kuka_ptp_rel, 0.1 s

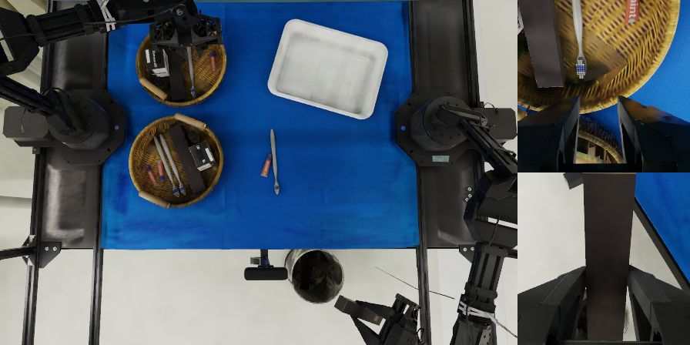R joints 76 37 -31 -44 96 105, -438 -209 165, 34 63 -70, 88 -48 0, 26. L joints 27 -1 19 0 73 -69, 151 165 151, 0 0 -100, 10 -99 0, 25. Camera -235 11 958, 12 -1 -99, 0 -100 1

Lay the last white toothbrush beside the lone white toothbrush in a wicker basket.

R: PTP_REL {A1 0.68, A2 1.05, A3 0.03, A4 -2.21, A5 0.80, A6 0.81}
R: GRIP(0.0)
L: PTP_REL {A1 -2.19, A2 1.13, A3 -0.91, A4 -0.02, A5 -0.22, A6 -2.18}
L: GRIP(26.3)
